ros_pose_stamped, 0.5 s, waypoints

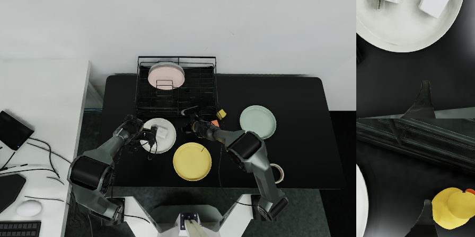R 381 -46 38, 40 11 -91, 27 -96 0, 57. L 281 227 132, 1 17 -98, -98 18 2, 60. Camera 30 40 1094, 34 -1 -94, -3 -100 0
right_pose: {position: {x: 0.3810, y: -0.0456, z: 0.0377}, orientation: {x: -0.968, y: -0.135, z: -0.211, w: 0.028}}
right_gripper: {position: 0.0571}
left_pose: {position: {x: 0.2815, y: 0.2267, z: 0.1319}, orientation: {x: -0.637, y: 0.766, z: 0.064, w: 0.061}}
left_gripper: {position: 0.0595}

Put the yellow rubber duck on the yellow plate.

right_pose: {position: {x: 0.3865, y: -0.0474, z: 0.0388}, orientation: {x: -0.968, y: -0.126, z: -0.215, w: 0.029}}
right_gripper: {position: 0.0171}
left_pose: {position: {x: 0.2812, y: 0.2270, z: 0.1315}, orientation: {x: -0.636, y: 0.766, z: 0.063, w: 0.062}}
left_gripper: {position: 0.0599}
